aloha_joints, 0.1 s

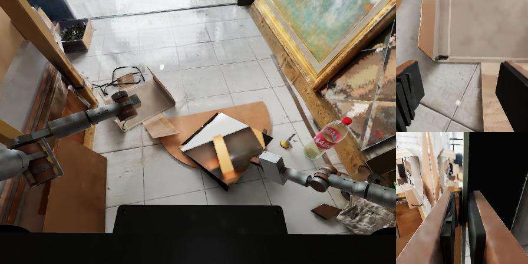R joints -86 49 39 -80 41 -3 85, 514 -262 113, 57 59 -57, -39 -42 -82, 8. L joints -118 -75 142 -68 -1 77 -95, 741 374 203, 41 29 -86, 59 -80 1, 52. Torso joints 20. Base. Camera 154 -2 959, 53 1 -85, 1 -100 -1
[-2.064, -1.317, 2.474, -1.192, -0.025, 1.339, -1.652, 0.72, -1.501, 0.862, 0.678, -1.391, 0.722, -0.049, 1.476, 0.11, 0.020, 0.000, 0.000, 0.000]

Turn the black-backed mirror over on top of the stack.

[-2.064, -1.317, 2.474, -1.192, -0.025, 1.339, -1.652, 0.73, -1.430, 0.910, 0.550, -1.227, 0.699, -0.140, 1.538, 0.00, 0.020, 0.000, 0.000, 0.000]
